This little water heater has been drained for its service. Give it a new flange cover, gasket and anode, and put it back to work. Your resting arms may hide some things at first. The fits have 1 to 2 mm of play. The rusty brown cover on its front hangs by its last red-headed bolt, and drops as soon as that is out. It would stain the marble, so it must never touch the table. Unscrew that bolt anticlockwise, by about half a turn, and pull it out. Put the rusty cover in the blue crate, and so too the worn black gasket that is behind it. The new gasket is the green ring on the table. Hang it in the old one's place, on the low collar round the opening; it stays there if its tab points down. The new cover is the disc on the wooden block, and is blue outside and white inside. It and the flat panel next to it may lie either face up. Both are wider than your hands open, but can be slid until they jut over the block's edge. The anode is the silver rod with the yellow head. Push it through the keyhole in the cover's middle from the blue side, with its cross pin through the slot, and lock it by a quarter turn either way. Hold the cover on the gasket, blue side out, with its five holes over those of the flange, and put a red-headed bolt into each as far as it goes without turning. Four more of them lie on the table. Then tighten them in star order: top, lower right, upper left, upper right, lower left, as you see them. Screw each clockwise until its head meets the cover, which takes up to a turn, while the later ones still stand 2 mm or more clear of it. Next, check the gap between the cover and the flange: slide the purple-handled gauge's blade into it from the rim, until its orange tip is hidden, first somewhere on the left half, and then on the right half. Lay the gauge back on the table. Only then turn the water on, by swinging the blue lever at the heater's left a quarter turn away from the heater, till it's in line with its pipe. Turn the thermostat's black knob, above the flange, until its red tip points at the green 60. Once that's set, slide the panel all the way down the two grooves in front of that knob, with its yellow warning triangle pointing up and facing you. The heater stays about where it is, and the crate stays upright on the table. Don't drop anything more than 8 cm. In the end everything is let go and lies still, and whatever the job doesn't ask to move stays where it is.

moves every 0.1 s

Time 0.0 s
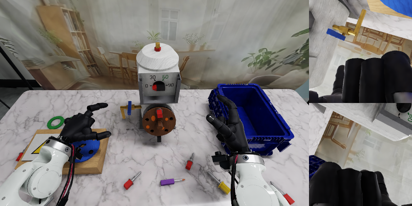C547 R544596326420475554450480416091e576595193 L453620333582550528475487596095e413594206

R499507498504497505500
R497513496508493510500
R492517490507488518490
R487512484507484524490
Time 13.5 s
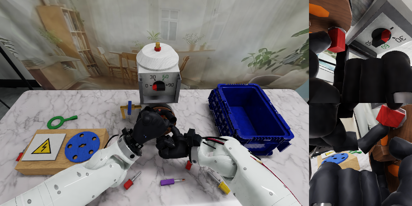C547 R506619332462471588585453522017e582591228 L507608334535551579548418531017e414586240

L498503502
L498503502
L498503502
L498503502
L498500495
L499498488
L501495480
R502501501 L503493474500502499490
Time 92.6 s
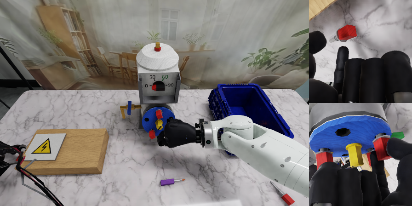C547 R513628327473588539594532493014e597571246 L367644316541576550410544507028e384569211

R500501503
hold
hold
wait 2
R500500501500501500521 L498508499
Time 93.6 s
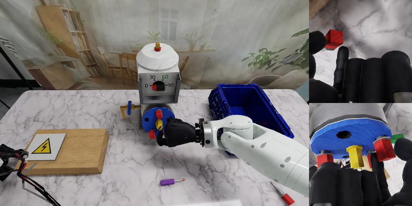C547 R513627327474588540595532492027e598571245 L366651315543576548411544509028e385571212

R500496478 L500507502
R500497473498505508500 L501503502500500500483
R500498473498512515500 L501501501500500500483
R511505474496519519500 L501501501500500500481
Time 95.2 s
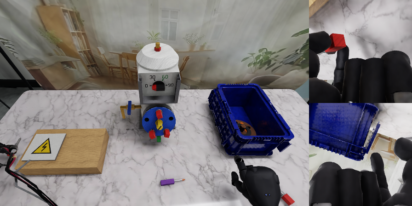C547 R573631297474569568463557427028e608571191 L365640315543576548411544510019e380563211

R560505481494526517500
R560506481494524517500
R560506481494524517500 Le497493503
R559509479493522518500 Le496493503
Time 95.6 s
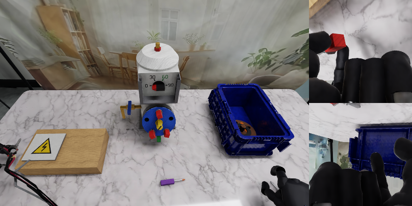C547 R598635289480570568426535443028e606569180 L365640315544576548411545509019e380562211

R558512478493520520500 L499498502
R547519478492514523500e498488482 L500498502
R536524479491508525500 L500498502
R519519487495504515500 L500499501
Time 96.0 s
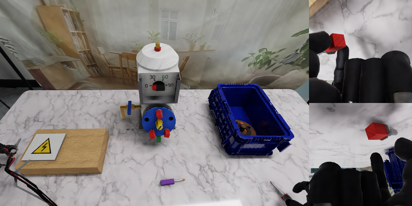C547 R615644281469570564411502455028e605564174 L365640315543576548411545509019e379561211

R503510498499500503500
R495505501
R497501501 Le498495502
Le498495502
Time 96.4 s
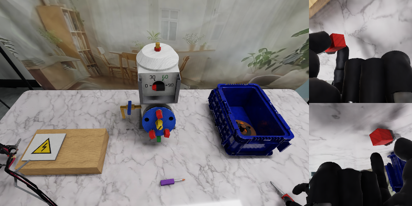C547 R615646281468570563411500454028e605565174 L365640315544576548411545509019e379560211

L499498502
L500498502
L500498501
hold
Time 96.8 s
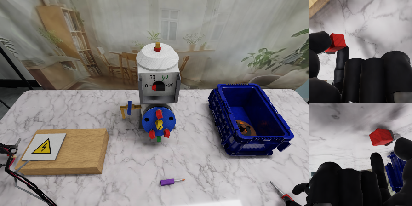C547 R615646281468570563411500454028e605565174 L365640315544576548411545510019e379560212

hold
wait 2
R500509500501505500500 L501491500
R499518501501510501500 L502481500500501500490
R500517500499507501500 L510475501507503504490
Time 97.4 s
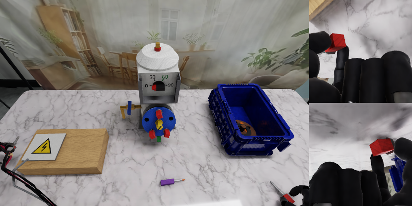C547 R614650281472569566408499461028e602570174 L366634315543575550411543511019e378557210

R502509501500501499500 L517474500513503507490
R504503499500500499470 L539483491516510512490
R502501498500500500470 L553488487518516517490
R501499499500500500488 L563497480514520517490e500498486
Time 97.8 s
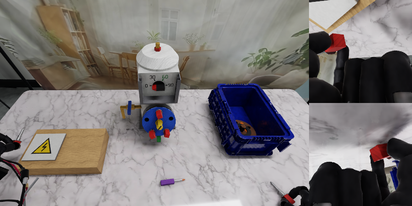C547 R614651281472569566408500461015e601571175 L381625314536570562408517535019e377556202

R501498500500500500489 L564501478510521517490e500499492
R501487501501500500489 L562503478508523517490
R501476502 L562505478507522516490
R496463504501505509490 L561508477505522516490
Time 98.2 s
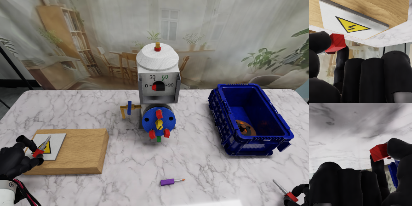C547 R614645282471568567407497463015e602568173 L406625306537571559424487563019e378557201

R491455506502510519490 L561508478504523515490
R480455510502510527490 L559508479504523515490
R471460510500508532490 L559510480504523515490
R462464513498505532490 L559514481502523515490
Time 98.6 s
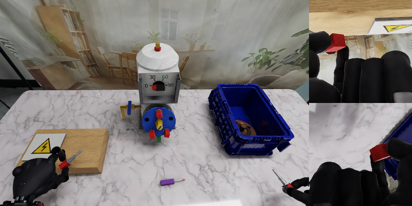C547 R603630285454554571413457476015e601565168 L431628297538577551456467583019e379561202

R457468515497504533490 L558517482501524516490
R451472517496502533490 L556522484500524516490
R448474518494500532490 L553526486499524516490e509517510
R450479517493500529490 L546536490495522516490e511518511
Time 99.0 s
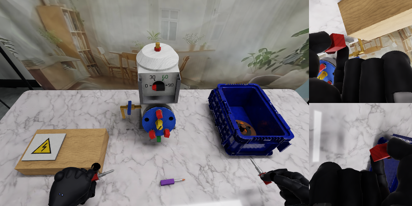C547 R582620290435533568444419485015e599571173 L454638290534587536497462592019e382566207

R454482516493500525490 L538544493492520516490
R453485516493499524490e532489536 L521536498494513511490
R453488516491499523490e530490539 L506525501497504505490
R447488519489500526490e518502545 L500515501
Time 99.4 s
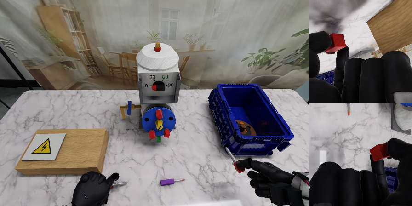C547 R561614296426514565478402497015e606572187 L461651289527593525516470594019e386571211

R442486523488501527490 L501508500
R441487526488502524490 L501502501500501500514
R438488527487502523490e491518553 L501501501500501499513
R438490528485505521490e494509558 L501500501500500500509
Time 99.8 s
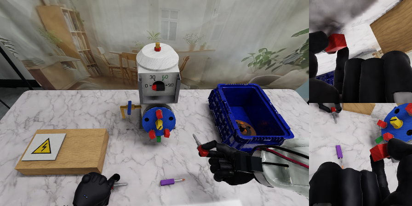C547 R535609306427499568516403517015e603580207 L461652289527593525516470594024e386572211

R442495529483507516490 L500499501
R451500531483513509490 L501490501
R462504534483519503490e474509550 L501483501
R483505523491511500490e492497533 L499483503496496491500
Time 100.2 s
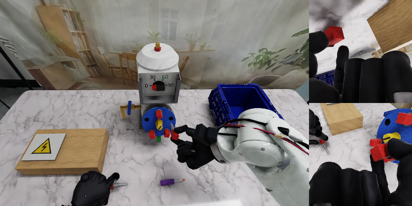C547 R518609318442508581533412533015e595585226 L462648289529593523514472595024e385570211

R500506511498502498490 L498486504491492482500
R507506505 L497489501487492479506
R503503502 L498490499485493478506
R502501500e511489505 L498494499486494479500
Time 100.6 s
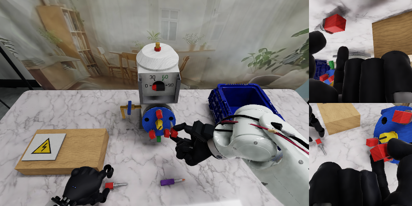C547 R518610320443510582533412534015e595584229 L461644289553584512498488599029e383567209

Re513487506 L500499498487495481500
R502501500 L500505498493497490500
L500508499
L502506499
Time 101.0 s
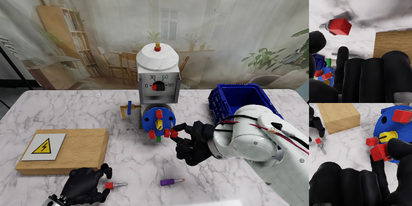C547 R518611320443510581532412534015e598581230 L461645288566575506492499600029e383567208

Re504496502 L502502499
Re504496502
hold
hold
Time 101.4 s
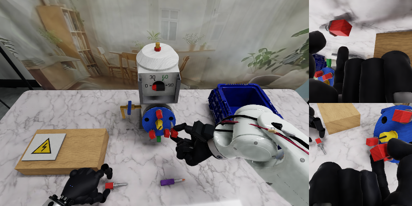C547 R518611320443510581532412534015e599580231 L461645288566575506492499600029e383567208

hold
R501501503
R501502506
R499502507
R499502507
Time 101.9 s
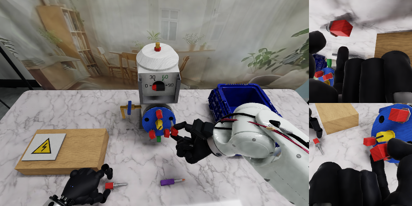C547 R519611322443511582533412534015e598580232 L462645288566575506492499600029e383568208

R499501507e502495507
R500501505e504493507
R501502505
R500503506
